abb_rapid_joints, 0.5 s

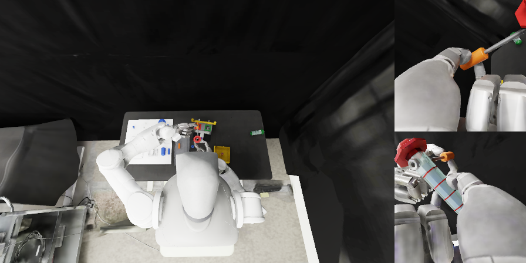R joints 5 -25 57 101 38 7 -23, 389 -19 255, 69 19 70, 1 -97 25, 21, tips -39 -81 196, -38 -109 196, -19 -77 100, 0 -79 94, 19 -84 81. L joints 89 -47 -7 96 25 -1 -23, 471 -2 319, 0 -99 12, 23 -12 -97, 13, tips -39 87 192, -38 108 194, -17 76 101, 2 78 95, 22 81 85. Camera 48 -4 1268, 37 0 -93, -1 -100 -1
T_ROB_R: MoveAbsJ [5.0,-24.8,56.9,101.2,37.6,7.0,-23.1], vmax, fine, tool0;
T_ROB_R: g_MoveTo 20.6;
T_ROB_R: Set_thumb [-38.7,-81.2,195.9];
T_ROB_R: Set_index [-37.8,-109.1,195.9];
T_ROB_R: Set_middle [-18.9,-76.7,99.8];
T_ROB_R: Set_ring [-0.2,-79.1,93.8];
T_ROB_R: Set_little [19.3,-84.2,81.3];
T_ROB_L: MoveAbsJ [89.5,-47.0,-7.1,95.6,24.8,-1.5,-23.2], vmax, fine, tool0;
T_ROB_L: g_MoveTo 13.0;
T_ROB_L: Set_thumb [-38.7,87.5,192.0];
T_ROB_L: Set_index [-38.5,107.8,193.7];
T_ROB_L: Set_middle [-16.5,76.2,101.3];
T_ROB_L: Set_ring [1.9,78.1,94.8];
T_ROB_L: Set_little [21.6,80.9,84.9];

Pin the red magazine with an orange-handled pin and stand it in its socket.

T_ROB_R: MoveAbsJ [5.0,-24.8,56.9,101.2,37.6,7.0,-23.2], vmax, fine, tool0;
T_ROB_R: g_MoveTo 0.0;
T_ROB_R: Set_thumb [-39.0,-80.7,196.2];
T_ROB_R: Set_index [-37.7,-108.7,195.7];
T_ROB_L: MoveAbsJ [91.6,-48.8,-11.3,99.8,25.6,-2.4,-19.6], vmax, fine, tool0;
T_ROB_L: g_MoveTo 0.0;
T_ROB_L: Set_thumb [-38.8,87.4,192.1];
